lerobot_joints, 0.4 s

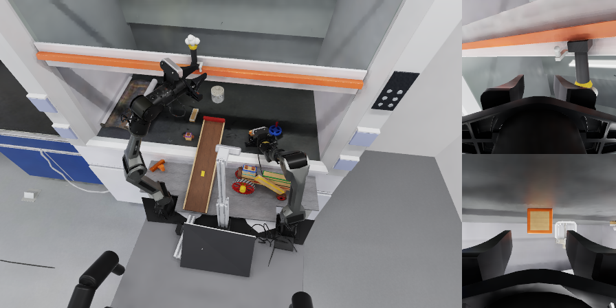R joints 26 106 -48 -7 -29 5, 432 -82 41, 80 43 -41, -48 88 -1, 58. L joints -53 75 -132 25 64 0, 221 128 574, 85 -52 2, 51 84 20, 42. Camera -461 -101 1108, 57 10 -82, 17 -98 1
{"right_j1.pos": 26.0, "right_j2.pos": 105.9, "right_j3.pos": -47.5, "right_j4.pos": -6.9, "right_j5.pos": -28.7, "right_j6.pos": 5.3, "right_grip.pos": 68, "left_j1.pos": -52.8, "left_j2.pos": 75.2, "left_j3.pos": -132.4, "left_j4.pos": 24.6, "left_j5.pos": 63.7, "left_j6.pos": 0.0, "left_grip.pos": 49}

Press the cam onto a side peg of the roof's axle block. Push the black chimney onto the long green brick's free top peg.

{"right_j1.pos": 26.1, "right_j2.pos": 105.9, "right_j3.pos": -47.5, "right_j4.pos": -6.9, "right_j5.pos": -28.7, "right_j6.pos": 5.3, "right_grip.pos": 67, "left_j1.pos": -48.5, "left_j2.pos": 74.2, "left_j3.pos": -131.1, "left_j4.pos": 33.4, "left_j5.pos": 60.0, "left_j6.pos": -7.2, "left_grip.pos": 49}
